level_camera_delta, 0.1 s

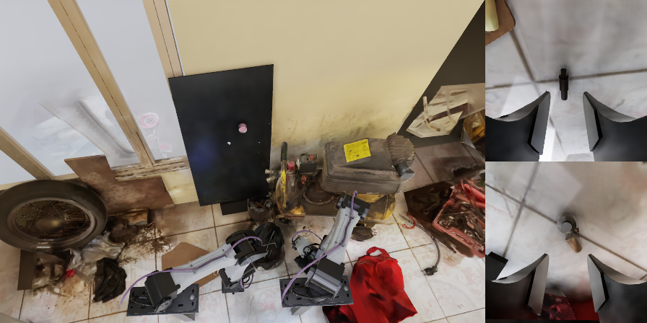R 264 1361 316, -21 95 23, 75 1 67, 51. L -75 1418 241, -1 99 17, 100 0 5, 42. Camera 1443, -2 84 54, 100 2 0

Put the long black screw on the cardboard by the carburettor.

R500500500500500500500 L494508501499500502499
